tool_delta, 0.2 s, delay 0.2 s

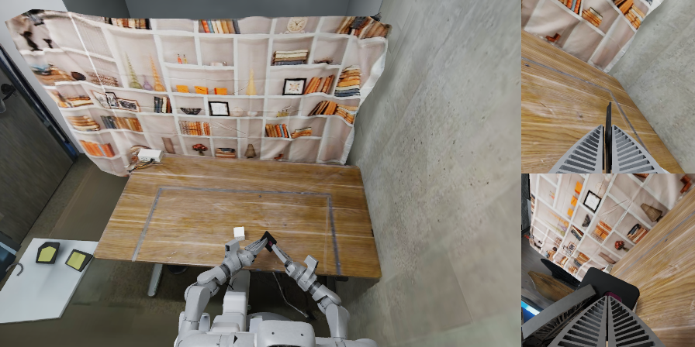R 95 1239 539, -67 4 74, 45 81 37, 0. L 44 1218 564, 69 26 67, 65 -62 -44, 8. Camera 1366, 2 78 63, 100 -2 0

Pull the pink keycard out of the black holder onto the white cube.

R503499508500499500500 L500500500500500500492
